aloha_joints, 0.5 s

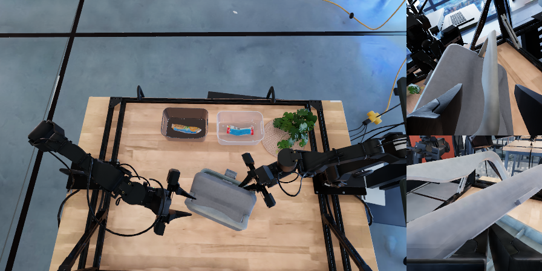R joints 5 73 35 26 -19 -5, -87 -66 223, -40 89 -21, 91 41 1, 0. L joints -30 69 50 1 -21 14, -148 85 274, -15 -94 -31, -91 25 -34, 45. Camera -253 37 1066, 39 2 -92, 2 -100 -1
[-0.516, 1.210, 0.872, 0.010, -0.359, 0.247, 0.56, 0.086, 1.280, 0.604, 0.447, -0.338, -0.095, 0.00]

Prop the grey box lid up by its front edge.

[-0.306, 1.034, 0.651, 0.222, 0.002, 0.038, 0.58, 0.086, 1.280, 0.604, 0.447, -0.338, -0.095, 0.00]
